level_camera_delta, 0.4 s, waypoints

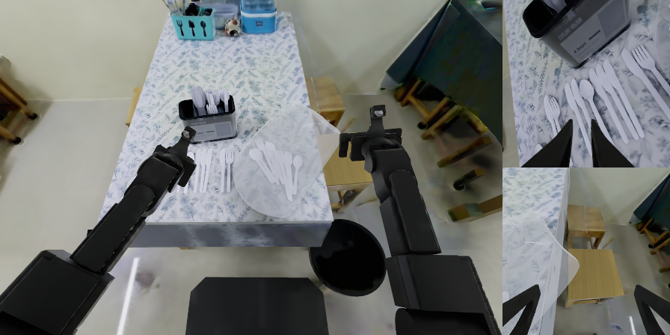R 311 498 395, 11 52 85, 98 -17 -2, 99. L -195 524 333, -4 72 70, 85 39 -35, 18. Base. Camera 652, 0 86 50, 100 0 0

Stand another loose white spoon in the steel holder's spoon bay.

R500500500 L499551474506461454501 B500500500
